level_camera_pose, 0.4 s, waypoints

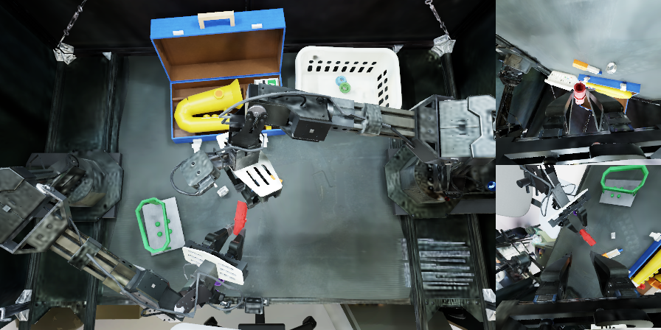R -18 585 69, -12 86 -50, -51 38 77, 35. L -40 720 6, 46 62 63, -88 37 29, 22. Camera 860, -2 98 22, 100 2 0
R496646267488586450449538577035 L490680252546562563412537529022

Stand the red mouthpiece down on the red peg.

R495652263494580441437543564036 L490673248562553558422541547000
